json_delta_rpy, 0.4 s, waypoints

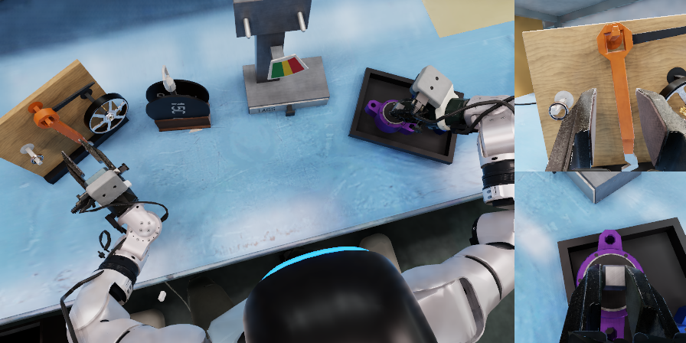R 321 -295 87, 52 49 -70, 71 -71 2, 16. L 350 297 141, 82 48 31, 53 -84 -10, 28. Camera 80 40 720, 27 -6 -96, -23 -97 0

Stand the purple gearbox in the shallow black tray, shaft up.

{"right": {"position": {"x": 0.6, "y": -7.5, "z": -9.8}, "rotation": {"roll": 0.1, "pitch": 1.0, "yaw": -0.6}, "grip": 0.00}, "left": {"position": {"x": -0.1, "y": 0.0, "z": -0.7}, "rotation": {"roll": -0.1, "pitch": 0.0, "yaw": 0.0}, "grip": 0.35}}
